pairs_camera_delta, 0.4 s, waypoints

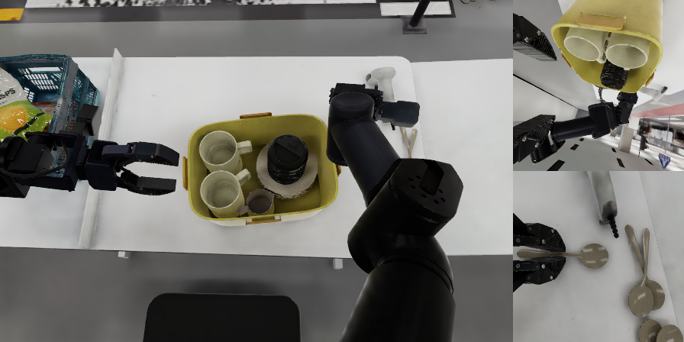R 267 -99 903, 26 20 94, -19 97 -16, 8. L -149 5 632, 97 11 22, 24 -56 -79, 82. Camera 845, -5 -35 -94

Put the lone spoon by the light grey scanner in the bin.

R: position x=-25 y=-38 z=-138 rotation rx=-3.8 ry=-7.9 rz=-5.0 grip=-8 | L: position x=+0 y=+0 z=+0 rotation rx=+0.0 ry=-0.1 rz=+0.1 grip=+1
